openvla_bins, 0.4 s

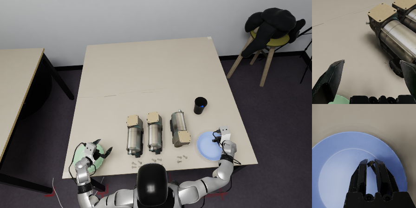R 376 210 1173, -11 -12 99, 98 -15 9, 10. L -282 223 1048, 49 -51 71, 86 42 -29, 81. Camera 1174, -2 -52 -85

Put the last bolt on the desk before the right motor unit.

120 127 123 130 126 125 0 128 128 128 128 128 128 255
